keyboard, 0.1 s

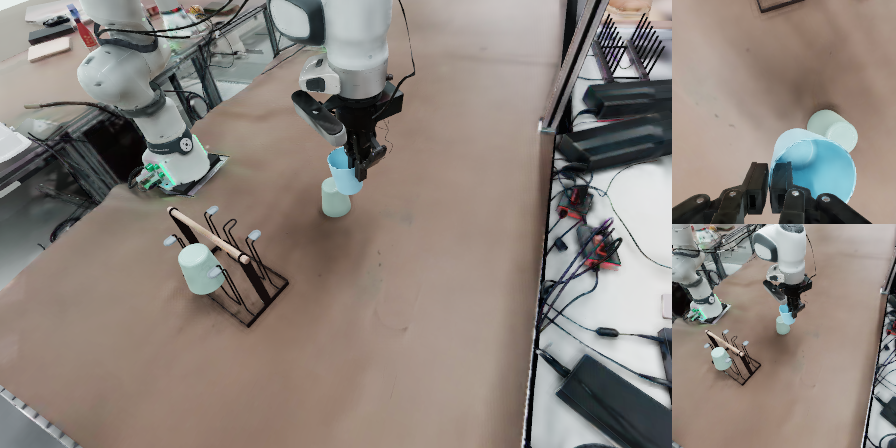R -11 442 539, -8 99 11, -57 -14 81, 3. Camera 648, -9 74 67, 99 12 0

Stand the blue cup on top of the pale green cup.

> a10 f3 w18 x3
